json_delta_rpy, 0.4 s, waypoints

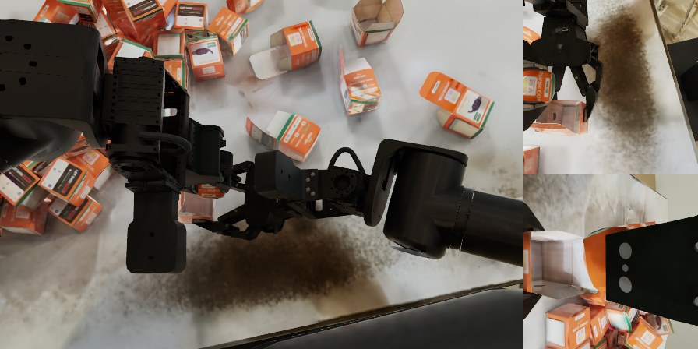R 354 86 58, 20 90 -39, 97 -23 -2, 47. L 352 68 176, -4 -20 -98, 21 96 -20, 28. Camera 164 41 828, 27 -6 -96, -20 -98 0

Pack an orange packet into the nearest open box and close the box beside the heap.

{"right": {"position": {"x": -0.8, "y": 0.8, "z": 0.0}, "rotation": {"roll": 0.0, "pitch": 0.0, "yaw": 0.2}, "grip": 0.03}, "left": {"position": {"x": -4.5, "y": -10.5, "z": -31.9}, "rotation": {"roll": -10.0, "pitch": 1.7, "yaw": -1.3}, "grip": 0.00}}
